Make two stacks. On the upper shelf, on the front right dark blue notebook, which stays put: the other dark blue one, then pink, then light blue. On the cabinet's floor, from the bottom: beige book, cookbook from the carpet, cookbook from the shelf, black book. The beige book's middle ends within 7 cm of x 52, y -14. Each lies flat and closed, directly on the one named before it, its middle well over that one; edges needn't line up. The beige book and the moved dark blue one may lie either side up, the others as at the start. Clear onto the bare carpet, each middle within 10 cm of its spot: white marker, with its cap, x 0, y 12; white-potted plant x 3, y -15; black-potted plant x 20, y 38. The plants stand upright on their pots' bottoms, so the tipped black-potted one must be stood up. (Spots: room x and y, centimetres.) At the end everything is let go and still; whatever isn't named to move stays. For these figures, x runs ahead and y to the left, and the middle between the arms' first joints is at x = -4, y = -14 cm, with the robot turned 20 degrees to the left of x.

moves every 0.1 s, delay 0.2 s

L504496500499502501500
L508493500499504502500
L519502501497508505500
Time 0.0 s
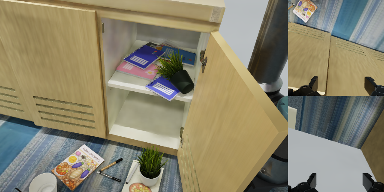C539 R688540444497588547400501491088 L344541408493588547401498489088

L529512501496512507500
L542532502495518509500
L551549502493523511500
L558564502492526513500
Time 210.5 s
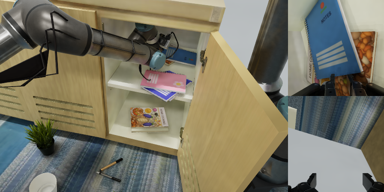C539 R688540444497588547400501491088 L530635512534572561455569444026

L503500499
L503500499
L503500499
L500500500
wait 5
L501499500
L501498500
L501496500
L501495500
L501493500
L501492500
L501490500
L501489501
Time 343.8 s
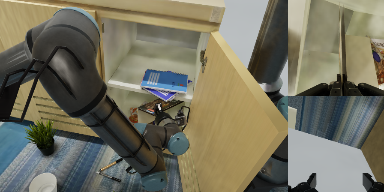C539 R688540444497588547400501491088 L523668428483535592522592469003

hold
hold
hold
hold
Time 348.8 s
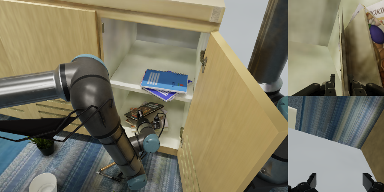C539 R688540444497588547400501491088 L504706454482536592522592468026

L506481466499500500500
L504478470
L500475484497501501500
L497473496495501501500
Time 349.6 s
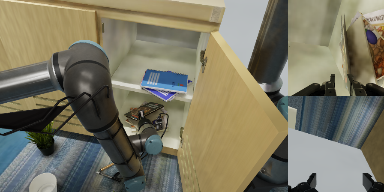C539 R688540444497588547400501491088 L505696445483540590521591463026

L496515529488503503500
L500520523488503503500
L503531512486504504500
L505539504484504504500
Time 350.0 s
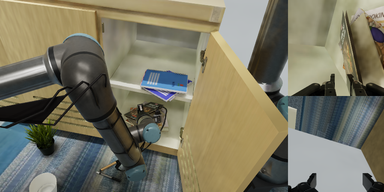C539 R688540444497588547400501491088 L503697452484547587519588456026

L505542499485504504500
L505542497486503504500
L503536497490502503500
L502529498493502502500
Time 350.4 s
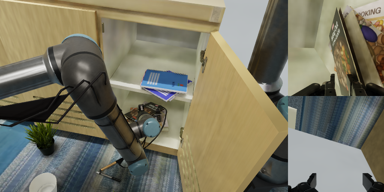C539 R688540444497588547400501491088 L505704453485557581514582445026

L500520499496501501500
L500513500
L499508500
L499505500
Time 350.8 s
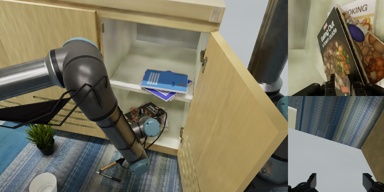C539 R688540444497588547400501491088 L505711453485562577512579439026

L499504500
L499503500
L499503500
L499502500
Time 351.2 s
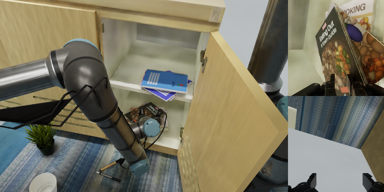C539 R688540444497588547400501491088 L505712453485562577512578439026

hold
hold
hold
hold
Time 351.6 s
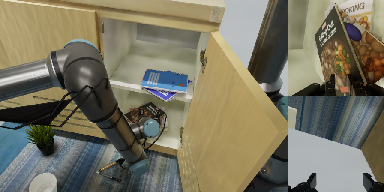C539 R688540444497588547400501491088 L505713453485562577512578439026

hold
L501491497
L502482493
L504472480
L508463468
L510462454
L512463444
L512469441
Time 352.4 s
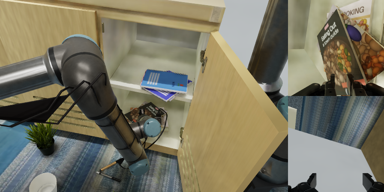C539 R688540444497588547400501491088 L506708449485562577512578439026

L512475440
L510482448
L509486455
L506491469
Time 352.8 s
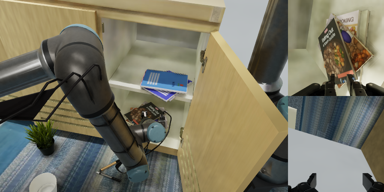C539 R688540444497588547400501491088 L509700434485562577512578439026

L504493481
L502496489
L501497495
L501497497
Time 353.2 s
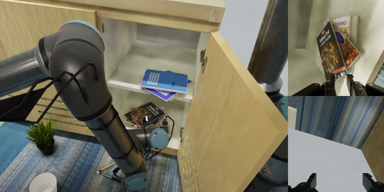C539 R688540444497588547400501491088 L510699427485562577512578439026

L501497499
L501498499
hold
hold
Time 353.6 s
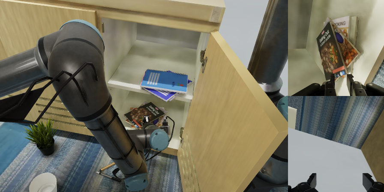C539 R688540444497588547400501491088 L510698426485562577512578439026

hold
hold
hold
hold
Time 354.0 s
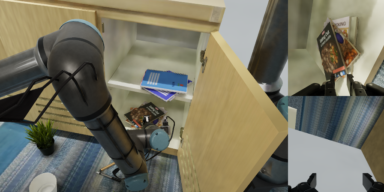C539 R688540444497588547400501491088 L510698426485562577512578439026

hold
hold
hold
hold
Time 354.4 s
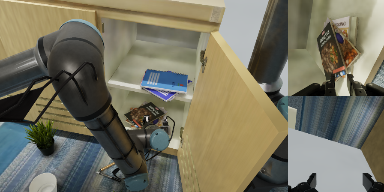C539 R688540444497588547400501491088 L510698426485562577512578439026

hold
hold
hold
hold
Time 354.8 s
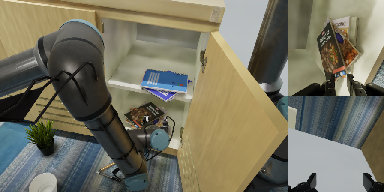C539 R688540444497588547400501491088 L510698426485562577512578439026

done
